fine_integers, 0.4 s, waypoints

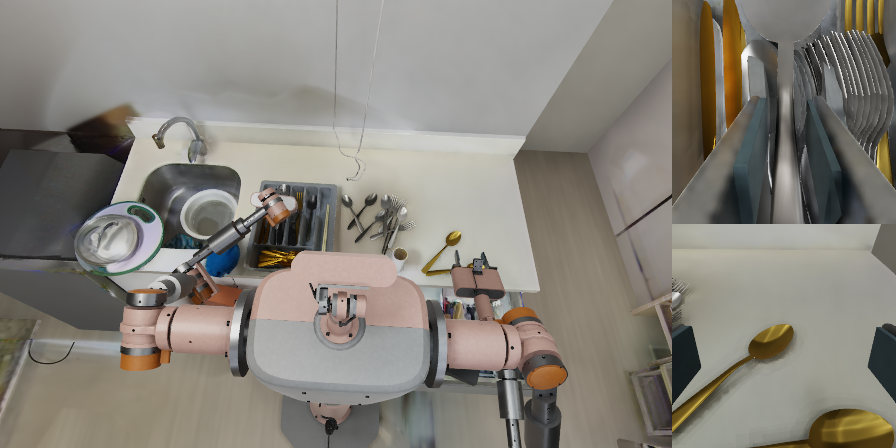R 377 -423 118, 94 -2 -34, -2 -100 2, 78. L 546 225 76, 41 2 -91, -6 -100 -5, 17. Camera -189 10 1293, 49 1 -87, 5 -100 2
37653,-42267,11836,25548,-82,17878,7800,54599,22526,7608,-30408,1108,-6449,1682

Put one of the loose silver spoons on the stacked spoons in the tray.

37657,-42450,11617,25561,-87,17860,7800,55219,22554,6201,-30399,1358,-6705,0
